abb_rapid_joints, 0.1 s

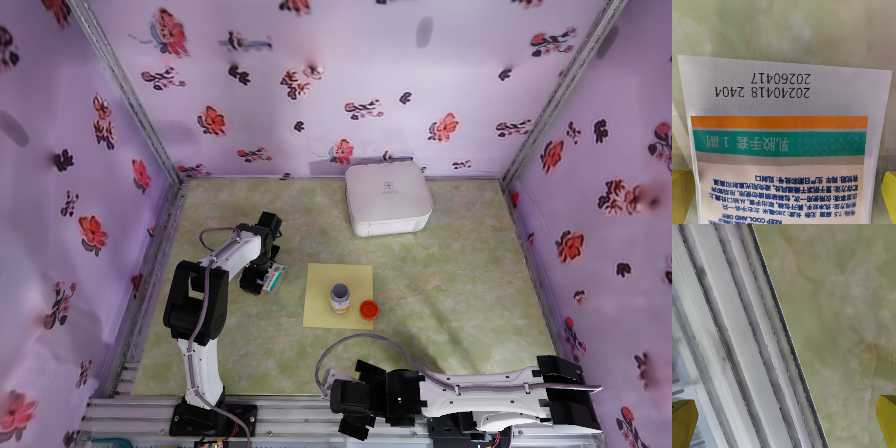R joints 87 77 51 -45 9 13, 39 -25 89, 16 31 -94, 95 -30 7, 92. L joints -14 117 81 -51 -10 -88, 386 238 14, 10 16 -98, 96 -28 6, 93. Camera -83 17 985, 55 0 -83, 0 -100 0
T_ROB_R: MoveAbsJ [87.2,76.6,50.7,-45.4,8.9,13.0], vmax, fine, tool0;
T_ROB_R: g_MoveTo 92.0;
T_ROB_L: MoveAbsJ [-13.7,116.5,81.5,-50.5,-10.1,-88.2], vmax, fine, tool0;
T_ROB_L: g_MoveTo 92.7;

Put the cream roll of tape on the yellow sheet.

T_ROB_R: MoveAbsJ [94.2,81.3,55.0,-49.6,6.1,15.2], vmax, fine, tool0;
T_ROB_R: g_MoveTo 93.0;
T_ROB_L: MoveAbsJ [-13.8,119.9,84.2,-51.7,-9.7,-88.3], vmax, fine, tool0;
T_ROB_L: g_MoveTo 92.6;
